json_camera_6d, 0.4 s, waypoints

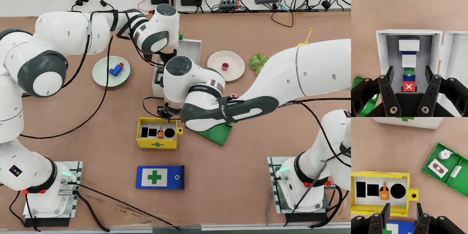R 1 11 963, -2 42 91, 100 2 2, 48. L -31 -208 1133, 0 44 90, 11 -89 44, 64. Camera 1070, 0 -44 -90
{"right": {"position": [0.001, 0.011, 0.963], "rotation": [0.008, -0.909, 0.418, 1.000, 0.017, 0.018], "gripper": 0.048}, "left": {"position": [-0.031, -0.208, 1.133], "rotation": [-0.993, -0.103, 0.050, 0.115, -0.890, 0.441], "gripper": 0.064}}

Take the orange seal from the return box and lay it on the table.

{"right": {"position": [-0.053, 0.031, 0.963], "rotation": [0.019, -0.897, 0.441, 1.000, 0.017, -0.007], "gripper": 0.048}, "left": {"position": [-0.031, -0.208, 1.133], "rotation": [-0.993, -0.102, 0.050, 0.114, -0.890, 0.441], "gripper": 0.064}}
